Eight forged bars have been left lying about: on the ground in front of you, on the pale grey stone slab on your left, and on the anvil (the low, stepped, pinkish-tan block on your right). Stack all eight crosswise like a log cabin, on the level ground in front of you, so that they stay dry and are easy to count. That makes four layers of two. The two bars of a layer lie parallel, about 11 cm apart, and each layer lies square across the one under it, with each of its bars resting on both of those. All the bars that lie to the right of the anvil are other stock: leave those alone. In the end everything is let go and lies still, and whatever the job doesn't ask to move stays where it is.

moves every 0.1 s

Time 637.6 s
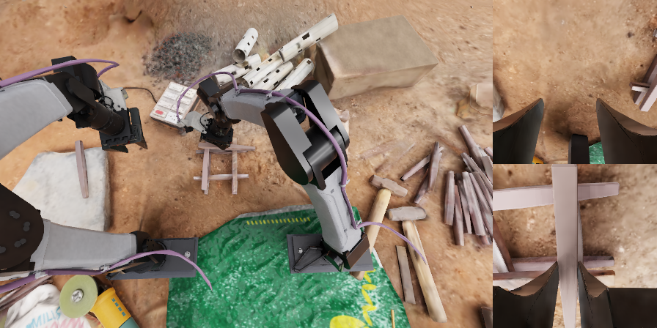C569 R475652324463593496507507600019 L411625313494597525597500523055

R481483499507490509490 L423491508509501504500
R487485507506495508490 L423494506508501503500
R490482509505498507490 L423493506508500503500
R490479508504498506490 L422491507509500504500
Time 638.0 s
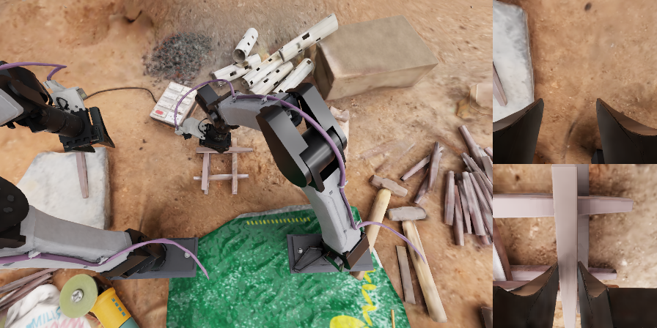C569 R473654323461592496501504600019 L385625314490595531596500529055

R491478508503499506490 L422490508510500504500
R491478508503499506490 L423491507509499504500
R491478508503499506490 L429492506509499504500
R491478508503500506490 L435492505508499504500
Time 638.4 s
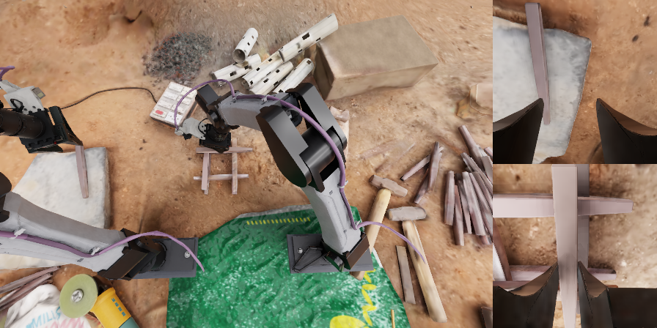C569 R473654323461592496500504600019 L363625315486592536594500535055

R491478508503500505490 L451496505506501504500
R491479508503500505490 L463500506503502504500
R492479508503500505490 L485511500500503500500
R493480509504500504490 L499520494497502498500
